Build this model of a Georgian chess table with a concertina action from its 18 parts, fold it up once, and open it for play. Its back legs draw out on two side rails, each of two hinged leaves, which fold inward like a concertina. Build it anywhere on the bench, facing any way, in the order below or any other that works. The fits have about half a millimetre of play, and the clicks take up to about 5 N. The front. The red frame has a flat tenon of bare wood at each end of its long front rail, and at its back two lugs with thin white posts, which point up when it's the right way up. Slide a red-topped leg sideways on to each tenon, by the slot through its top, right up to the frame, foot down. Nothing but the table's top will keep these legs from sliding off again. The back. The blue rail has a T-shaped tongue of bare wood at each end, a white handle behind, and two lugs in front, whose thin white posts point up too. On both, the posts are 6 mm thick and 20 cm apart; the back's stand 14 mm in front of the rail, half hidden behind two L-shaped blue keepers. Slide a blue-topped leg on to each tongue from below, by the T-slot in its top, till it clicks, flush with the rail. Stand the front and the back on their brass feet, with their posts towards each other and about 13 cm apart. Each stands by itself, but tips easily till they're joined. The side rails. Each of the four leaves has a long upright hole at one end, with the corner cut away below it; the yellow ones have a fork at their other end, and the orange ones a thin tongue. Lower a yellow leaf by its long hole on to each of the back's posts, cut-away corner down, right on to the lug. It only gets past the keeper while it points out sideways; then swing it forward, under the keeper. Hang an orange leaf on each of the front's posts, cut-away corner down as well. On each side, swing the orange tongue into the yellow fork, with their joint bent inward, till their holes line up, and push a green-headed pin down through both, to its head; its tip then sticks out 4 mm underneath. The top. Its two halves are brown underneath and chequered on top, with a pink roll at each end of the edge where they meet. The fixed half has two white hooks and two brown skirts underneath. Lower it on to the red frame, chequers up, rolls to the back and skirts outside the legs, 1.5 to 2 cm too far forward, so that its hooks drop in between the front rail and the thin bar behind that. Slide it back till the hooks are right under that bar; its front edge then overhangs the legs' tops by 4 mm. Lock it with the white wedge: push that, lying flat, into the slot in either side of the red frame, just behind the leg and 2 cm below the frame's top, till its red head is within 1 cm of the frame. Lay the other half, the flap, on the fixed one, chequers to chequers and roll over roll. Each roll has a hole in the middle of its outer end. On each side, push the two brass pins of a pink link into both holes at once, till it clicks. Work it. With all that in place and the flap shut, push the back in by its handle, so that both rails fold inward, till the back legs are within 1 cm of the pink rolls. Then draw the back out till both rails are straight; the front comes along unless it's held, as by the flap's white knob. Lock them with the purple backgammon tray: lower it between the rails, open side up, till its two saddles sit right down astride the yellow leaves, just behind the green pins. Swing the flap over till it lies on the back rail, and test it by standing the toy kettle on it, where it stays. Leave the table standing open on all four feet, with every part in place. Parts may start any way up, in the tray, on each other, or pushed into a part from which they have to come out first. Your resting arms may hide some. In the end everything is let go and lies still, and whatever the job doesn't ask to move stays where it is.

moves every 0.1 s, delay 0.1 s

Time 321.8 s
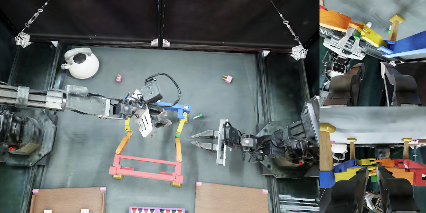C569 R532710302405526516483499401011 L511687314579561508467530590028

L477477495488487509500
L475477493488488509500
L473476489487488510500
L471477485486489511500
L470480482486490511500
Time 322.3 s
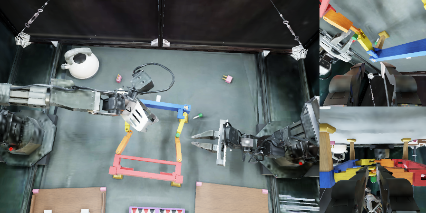C569 R532710301405527516484499401011 L499682313563577511443537573028

L469485481487491512500
L474495480488492514500
L478504482490493516500
L483516484492494518500
L485525486493494520500
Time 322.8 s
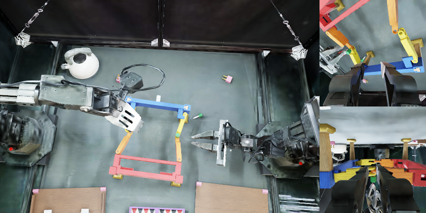C569 R532710301405527515484499401011 L486682307541591503425532557028

L486529487494494520500
L486528487494495520500
L486528487495495520500
L485527487495495520500
L490517490497496513500
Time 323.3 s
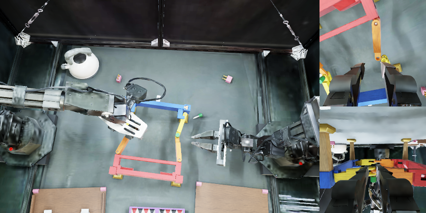C569 R532710301405527516484499401011 L479696302510599498413510548028

L495515493499498507500
L498515495500499504500
L499513496
L499513496
L498513497
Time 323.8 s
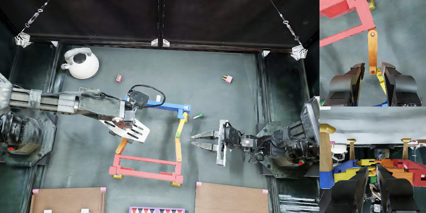C569 R532710301405527516484499401011 L477703301500600496411502545028

L497511496
L497506497500500501490
L498502497500500501490
L498501497500500501493
L498501498
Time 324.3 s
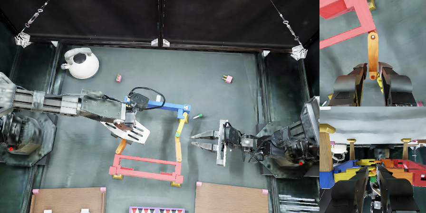C569 R532710301405527516484499401011 L477706300499600496411501545019

L499500498
L499500498
hold
L500500499501502499500
L501499499502504498500
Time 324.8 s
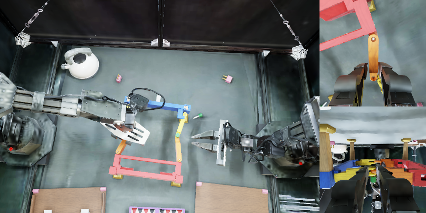C569 R532710301405527516484499401011 L477706300499600496411501545018

L502498499502506498500
L503497498501508499500
L504497498500508499500
L505497498500508499500
L506497498500508498500
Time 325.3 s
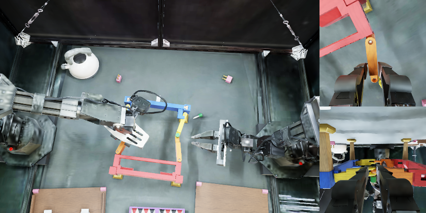C569 R532710301405527516484499401011 L476707299499600497415500553018

L507496498500508498500
L507497498500508498500
L508496498500508498500
L507497498500507498500
L507496498500508498500
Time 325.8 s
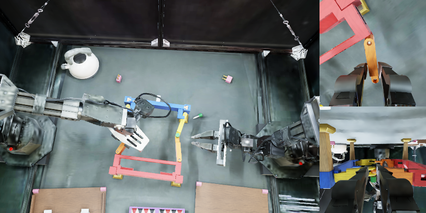C569 R532710301405527516484499401011 L477707298499600497421501562018

L507496498500508498500
L508496498500508498500
L507496498500505499500
L506496499
L505497500
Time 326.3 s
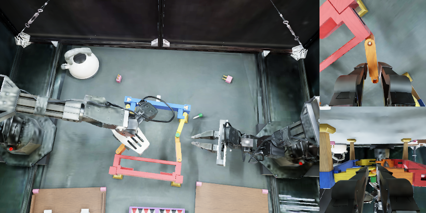C569 R532710301405527516484499401011 L478707297499600497427501568018

L505497500
L505496500
L504497500
L502498500
hold
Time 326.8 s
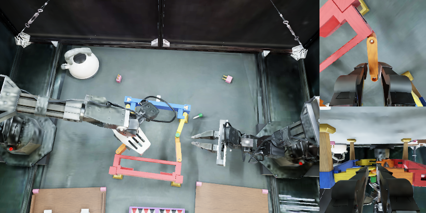C569 R532710301405527516484499401011 L479706297500600497428501569018

hold
hold
L500500500500500499512
L500500500500500499512
L500500500500500500508
hold
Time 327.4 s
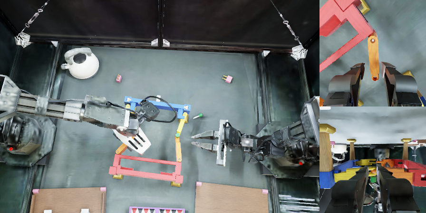C569 R532710301405527516484499401011 L479706297500600497428502569029

hold
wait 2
L499492501
L500484501
L500470501
L500458502500500497500
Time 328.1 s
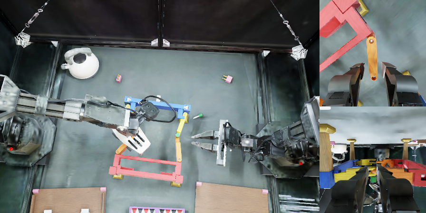C569 R532710301405527516484499401011 L479704297498600498428501569029

L491448502500500495500
L482445503500500493500
L474445502500500490500
L467449502500500490500
L460457503500500491500
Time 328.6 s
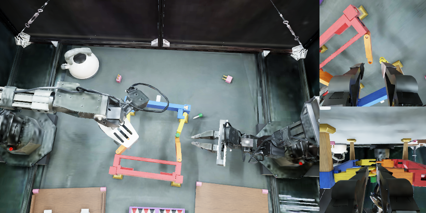C569 R532710301405527516484499401011 L472682298508600497429507570029

L457462503500500491500
L459470503500499492500
L464477503500499493500
L477489502
L490498501
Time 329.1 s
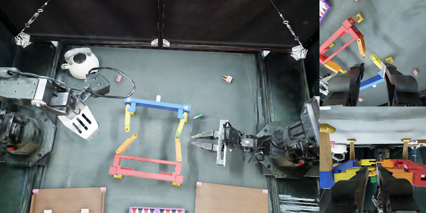C569 R532710301405527516484499401011 L456666299522598497431518570029

L498504501
L499505501
L499505501
L499505502
L500504501
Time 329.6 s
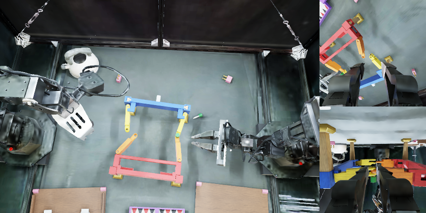C569 R532710301405527516484499401011 L454665299522597497431518570029

L500503501
L501503501
hold
hold
hold
